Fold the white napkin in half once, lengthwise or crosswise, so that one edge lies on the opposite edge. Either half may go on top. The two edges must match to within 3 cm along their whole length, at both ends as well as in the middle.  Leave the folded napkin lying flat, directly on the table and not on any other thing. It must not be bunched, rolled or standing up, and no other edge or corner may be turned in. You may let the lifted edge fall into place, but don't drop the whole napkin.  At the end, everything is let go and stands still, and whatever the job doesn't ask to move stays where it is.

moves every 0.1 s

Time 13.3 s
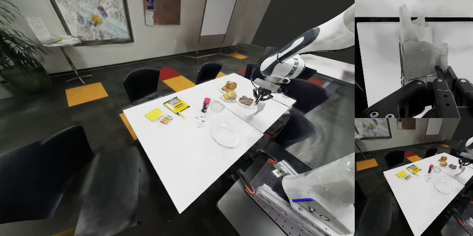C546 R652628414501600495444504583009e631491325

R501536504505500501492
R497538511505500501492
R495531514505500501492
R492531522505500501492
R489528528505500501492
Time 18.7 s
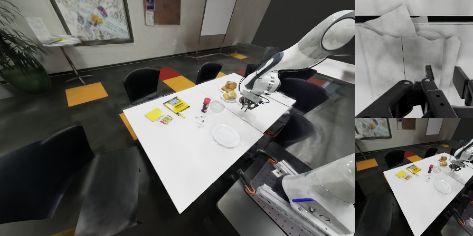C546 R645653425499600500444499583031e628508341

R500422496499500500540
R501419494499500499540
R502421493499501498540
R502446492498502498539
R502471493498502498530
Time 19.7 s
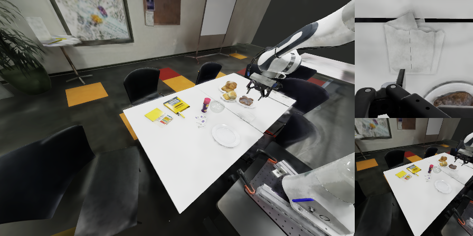C546 R645621423498600499444499583090e630491325

R503501504
R502501504
R502501504
R502501504
R501501504
R501501504
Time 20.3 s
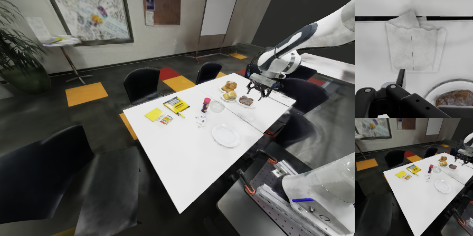C546 R645621423499600499444500583090e630491325

R500501504
R500501503
R500500502
hold
hold
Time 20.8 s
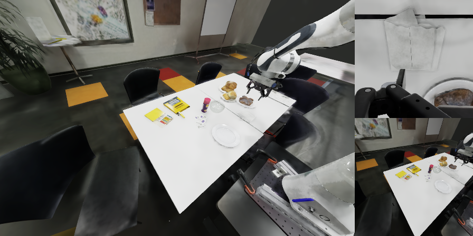C546 R646622424500600500444500583090e630492326

hold
hold
hold
hold
hold
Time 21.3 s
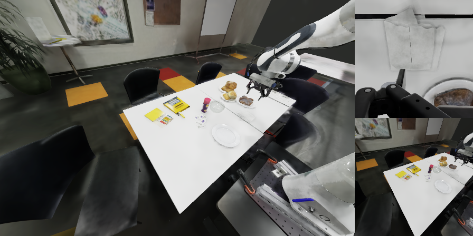C546 R646622424500600500444500583090e630492326

hold
hold
hold
hold
hold
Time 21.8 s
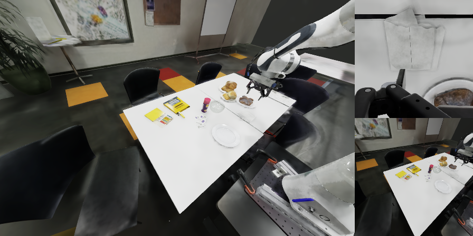C546 R646622424500600500444500583090e630492326

done
